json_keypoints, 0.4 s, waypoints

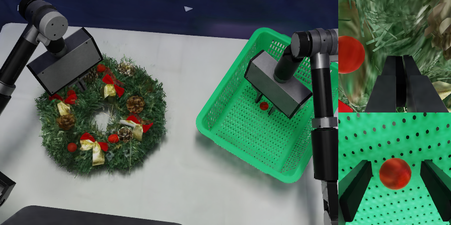R 514 -243 19, -1 1 -100, -67 -75 0, 39. L 487 222 58, -11 -17 -98, 71 -70 4, 0. Camera 76 -42 974, 38 4 -92, 11 -99 0
{"right": {"points": [515.5, -244.2, 139.4, 534.1, -221.4, 19.4, 494.9, -265.4, 19.4]}, "left": {"points": [500.3, 242.2, 175.3, 494.2, 214.8, 58.2, 479.9, 228.7, 57.4]}}

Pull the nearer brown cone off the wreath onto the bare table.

{"right": {"points": [504.6, -227.9, 183.1, 526.5, -202.2, 63.2, 482.2, -252.6, 63.1]}, "left": {"points": [500.2, 242.2, 175.4, 493.8, 214.9, 58.3, 479.6, 228.9, 57.5]}}
